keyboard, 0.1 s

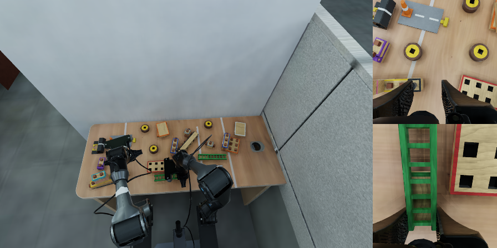R -18 1006 349, 1 100 -1, -10 1 99, 31. L -282 860 383, -14 92 36, 93 0 36, 37. Camera 1026, 0 83 56, 100 0 0

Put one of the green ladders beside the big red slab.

R> f2 x31
